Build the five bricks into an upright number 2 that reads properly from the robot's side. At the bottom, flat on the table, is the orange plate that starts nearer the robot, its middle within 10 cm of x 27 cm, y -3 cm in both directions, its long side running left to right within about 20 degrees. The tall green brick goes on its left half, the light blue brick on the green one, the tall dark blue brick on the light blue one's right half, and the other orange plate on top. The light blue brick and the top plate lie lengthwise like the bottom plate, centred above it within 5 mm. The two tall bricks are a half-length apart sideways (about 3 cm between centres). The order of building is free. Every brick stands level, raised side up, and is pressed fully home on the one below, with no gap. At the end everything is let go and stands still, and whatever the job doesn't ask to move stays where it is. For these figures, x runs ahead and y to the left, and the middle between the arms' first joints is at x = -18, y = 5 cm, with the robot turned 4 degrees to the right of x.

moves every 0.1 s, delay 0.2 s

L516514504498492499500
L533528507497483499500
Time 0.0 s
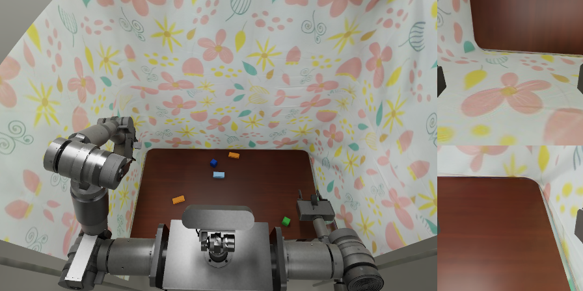C556 R609799380503536593600497498080e615775229 L405739403501596529499529404080e422615323

L533535504496481500500
L528536501495480500500e510515524
L527534497495480498500
L524532496495480498500
L522533495494478498500
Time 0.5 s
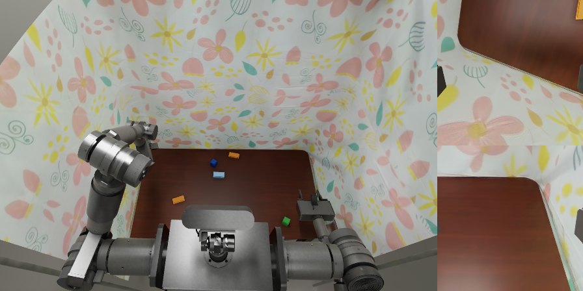C556 R609799380503536593600497498080e615775229 L420755405495597522537522410080e432623333

L522536494494477498500
L523540491494472498500
L523543489493469498500
L523550486492466497500
L524555484492462496500
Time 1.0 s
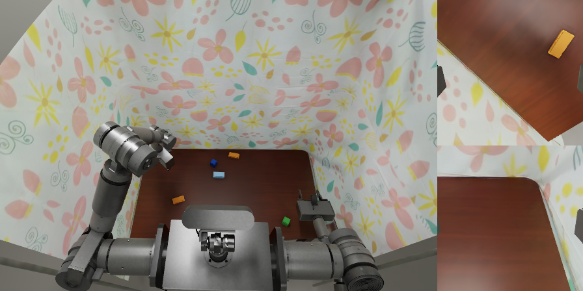C556 R609799380503536593600497498080e615775229 L432774403492599508579511439080e432635349

L522558480491462496500
L519559477491462497500
L512559473492465497500
L508558470493470497500
L500551470494477499500
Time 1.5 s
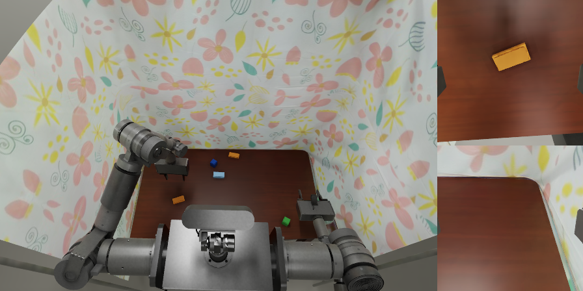C556 R609799380503536593600497498080e615775229 L443804394501599490600500506080e432655365

L494544471495484499500
L496531482497492499500e489524513
L499519490e491516509
L501509494
L500502497
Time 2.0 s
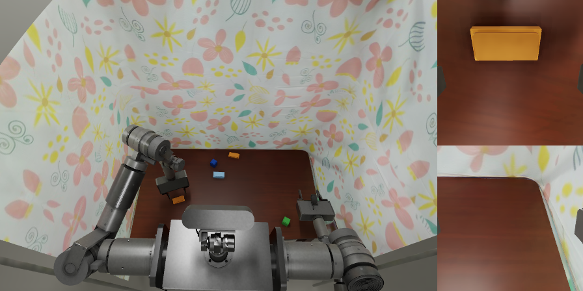C556 R609799380503536593600497498080e615775229 L441824384506599484595499533080e431670373

hold
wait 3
L499513499
L497526499
L498526496
L500521495
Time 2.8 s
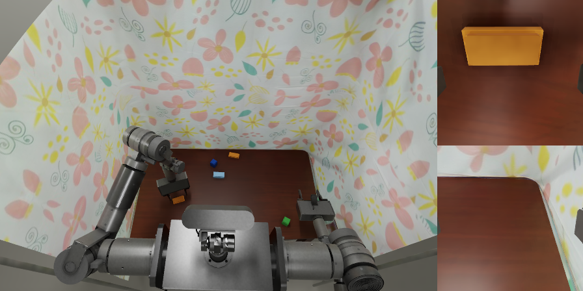C556 R609799380503536593600497498080e615775229 L441829383507598484594499533080e430675375

L500514496
L500509498
R483496499499503500500 L500506499e492506504
R467493498498506501500 L500504499e490504504
R459501491497509503500 L501502498500500500460
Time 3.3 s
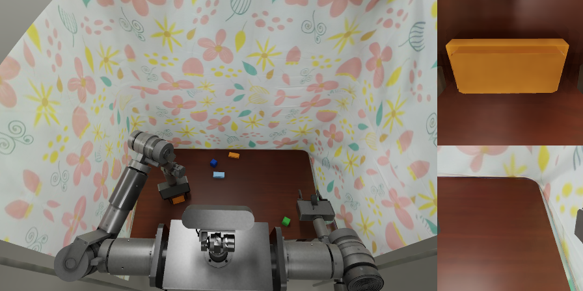C556 R607799380505538593600495496080e606774228 L441836383506599484595500533080e431682377

R456511484496511504500e394481488 L500501499500500501460
R457518476495513505491e392462485 L500499499499501501460
R460523470494514505492 L501499499500501500460e490500503
R468524469494512505492 L505488500500500500460e490489501
R475522471495511505494 L509476500
